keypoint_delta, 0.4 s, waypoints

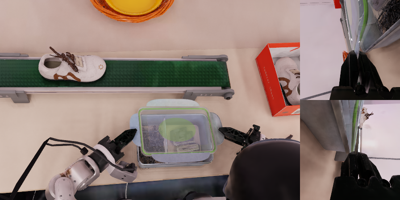R 286 770 264, -90 13 41, -10 -99 11, 2. L 48 752 245, 69 24 69, -22 97 -12, 2. Camera 852, 11 91 40, 99 -12 0

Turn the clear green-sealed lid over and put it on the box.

R498503480502497506503506505 L499504491505496497503505495
